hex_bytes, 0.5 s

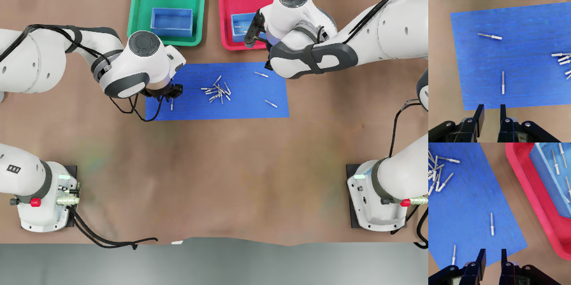R 175 1152 534, 0 100 -1, 40 1 92, 24. L -173 1152 415, -1 100 0, 100 1 -4, 24. Camera 1257, -1 97 23, 100 1 0

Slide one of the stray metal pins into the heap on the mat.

82B7D28D880A7FA7C8B8C7D18278D28027F9827B95
